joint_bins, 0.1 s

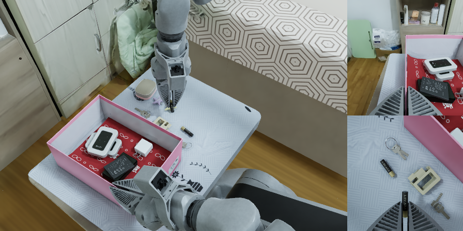R joints 33 -6 -139 -61 35 8 57, 572 -55 73, 1 0 -100, 69 72 1, 8. L joints 100 11 -1 -145 -23 54 21, 497 249 101, 85 6 -52, 7 -100 0, 4. Camera 191 442 787, 37 -50 -78, -80 -60 0

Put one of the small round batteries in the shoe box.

134 129 131 123 131 124 131 0 128 128 128 128 128 128 128 0
